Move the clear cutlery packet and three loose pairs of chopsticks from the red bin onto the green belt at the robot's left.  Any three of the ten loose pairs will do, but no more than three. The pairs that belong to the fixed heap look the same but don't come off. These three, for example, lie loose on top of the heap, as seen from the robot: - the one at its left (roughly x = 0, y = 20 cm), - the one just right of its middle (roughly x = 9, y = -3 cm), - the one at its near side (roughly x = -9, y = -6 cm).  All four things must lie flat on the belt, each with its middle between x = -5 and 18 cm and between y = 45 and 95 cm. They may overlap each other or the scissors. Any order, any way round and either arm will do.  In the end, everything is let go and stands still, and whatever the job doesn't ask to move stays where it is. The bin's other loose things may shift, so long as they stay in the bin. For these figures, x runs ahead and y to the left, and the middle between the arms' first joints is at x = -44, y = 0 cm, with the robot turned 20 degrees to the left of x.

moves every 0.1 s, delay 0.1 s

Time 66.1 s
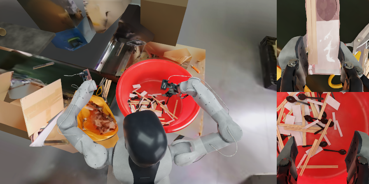C560 R549739390438572530526483595075e628700303 L391784434471573562590499543046e394723319

L479518510
L479518510
L479519509
L482518508
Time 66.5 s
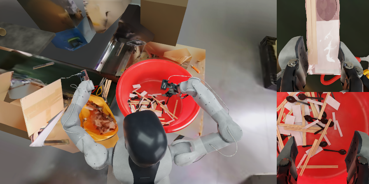C560 R549739390438572530526483595075e628700303 L383791438470573561590499545046e397727323

L484516508
L488512507
L491510505
L496505503500500500520
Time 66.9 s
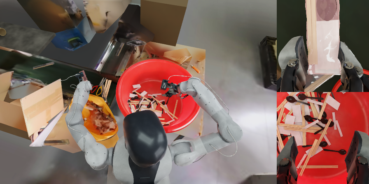C560 R549739390438572530526483595075e628700303 L376797440470573561589499545046e401731326

L499501501500500500520
L501486501500500500517e496499497
L502473500e493493495
L505457499
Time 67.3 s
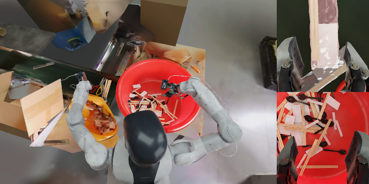C560 R549739390438572530526483595075e628700303 L375795440469574560589500545065e401730326

L505447497
L506443496
L506446493
L505468496
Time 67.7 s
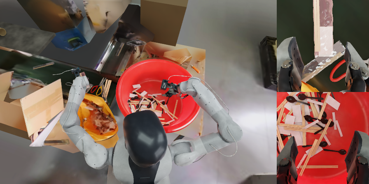C560 R549739390438572530526483595075e628700303 L377776438470574560589499546065e397723322

L503488500
hold
hold
hold
